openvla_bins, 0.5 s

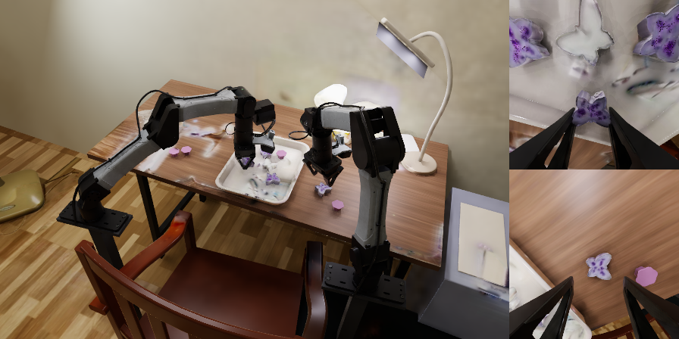R 216 24 1203, 14 69 71, 59 52 -62, 67. L -34 -28 1296, 0 75 66, 10 66 -74, 46. Camera 872, 2 -75 -66

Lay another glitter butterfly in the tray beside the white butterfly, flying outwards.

132 136 135 128 128 128 176 130 133 132 125 134 124 92
